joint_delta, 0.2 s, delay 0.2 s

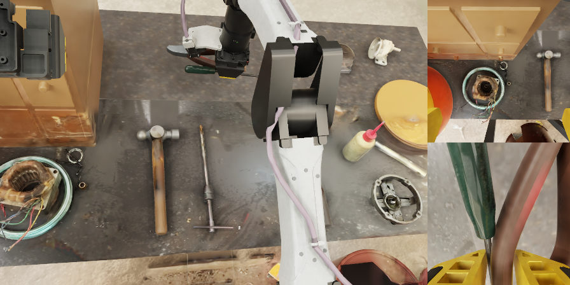R joints 5 154 142 -74 1 -78, 525 -166 78, 7 -1 -100, 99 -12 7, 20. L joints -15 78 97 -83 -7 -14, 278 159 380, 47 1 -88, 2 -100 0, 94. Camera 1 -4 702, 47 -16 -87, -8 -99 14

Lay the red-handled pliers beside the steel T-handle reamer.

R501456381575500501480
